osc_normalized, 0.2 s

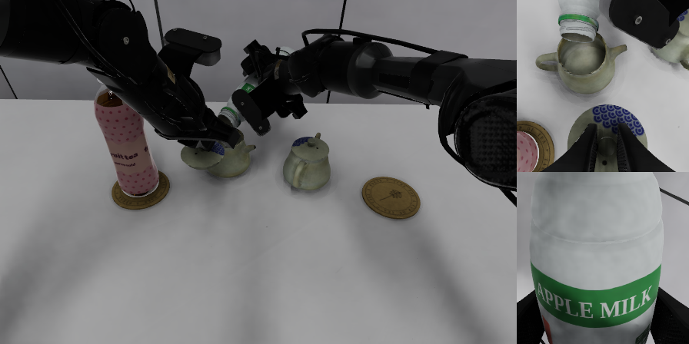R 605 -7 118, 75 32 -58, 29 62 72, 67. L 420 78 139, 45 -27 -85, -51 -86 0, 13. Camera 27 4 442, 73 -1 -68, 0 -100 2

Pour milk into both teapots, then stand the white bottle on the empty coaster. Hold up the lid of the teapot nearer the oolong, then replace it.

[-0.007, -0.002, 0.003, 0.082, 0.043, -0.049, 0.29, 0.000, 0.000, 0.000, 0.000, 0.000, 0.000, 1.00]
